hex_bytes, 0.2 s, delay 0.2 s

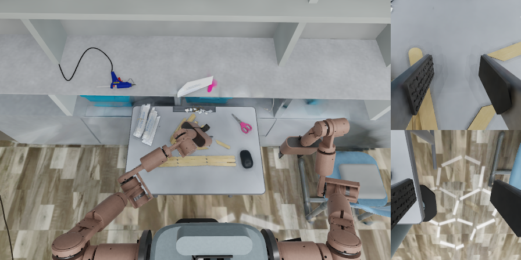R 472 1179 410, 0 100 3, 100 0 0, 82. L 87 1275 558, 41 84 37, 67 0 -75, 49. Camera 1311, 2 91 42, 100 -2 0

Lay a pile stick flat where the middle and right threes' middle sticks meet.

80080080080080080000081D795817854800799641
